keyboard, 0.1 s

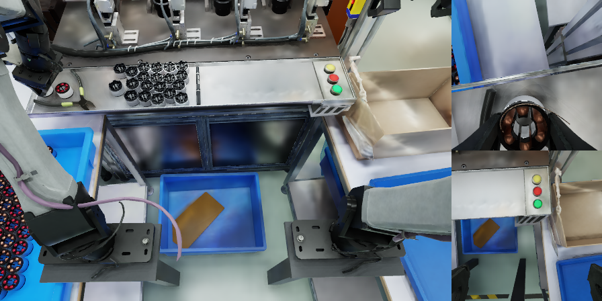R 266 247 374, -2 89 46, 100 1 2, 90. L -457 527 472, -40 92 2, 11 2 99, 34. Camera 557, 1 88 48, 100 -1 0

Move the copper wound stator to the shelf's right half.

L> d10 r5 w1 e2 x14
